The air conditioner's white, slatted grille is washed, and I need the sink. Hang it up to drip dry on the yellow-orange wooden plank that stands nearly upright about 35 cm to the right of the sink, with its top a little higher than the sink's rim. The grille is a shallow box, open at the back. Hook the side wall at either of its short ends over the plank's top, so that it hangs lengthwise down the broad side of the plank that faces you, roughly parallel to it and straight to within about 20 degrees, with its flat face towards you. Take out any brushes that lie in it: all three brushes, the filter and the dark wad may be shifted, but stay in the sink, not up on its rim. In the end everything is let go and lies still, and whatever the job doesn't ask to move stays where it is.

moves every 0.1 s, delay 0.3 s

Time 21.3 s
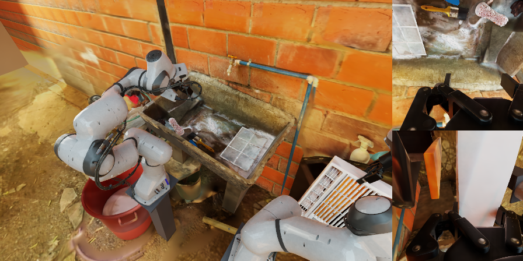C548 R679715370466594503433478429065e615641287 L483687486530586541418502557088e407647355

R512531525
R517525531501501503490
R517515531501501503490
R518512530501502503490
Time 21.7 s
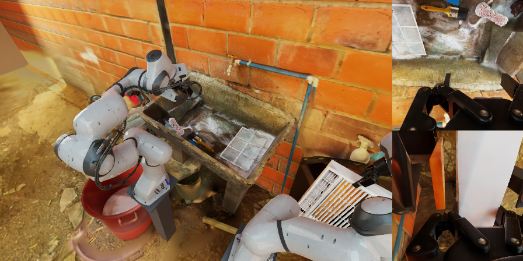C548 R682725372466594503433478429065e619644288 L483687486530586541418502557088e407647355

R515511527501503503490
R513511523500503503490
R510509518500503503490
R505508513500504503490
